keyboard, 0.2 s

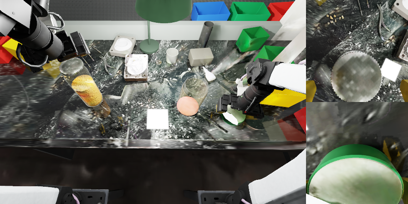R 326 541 252, 1 100 -1, 97 -1 -24, 94. L -262 308 325, -18 87 46, 90 -5 44, 94. Camera 559, -1 87 49, 100 1 0

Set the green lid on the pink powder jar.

R> d1 r1 L> d1
